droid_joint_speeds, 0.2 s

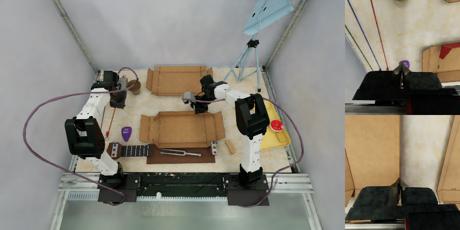R joints 21 117 85 -43 -33 -66, 378 -88 45, 0 59 -81, 100 1 0, 3. L joints 1 95 77 -48 3 8, 367 312 128, 40 -5 -92, -13 -99 0, 0. Camera -162 0 960, 50 4 -87, 1 -100 -4

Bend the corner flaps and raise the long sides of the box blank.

[0.00, -0.05, -0.01, 0.02, 0.01, -0.01, 1.00, 0.15, -0.31, -0.53, 0.67, 0.42, 0.25, 0.98]
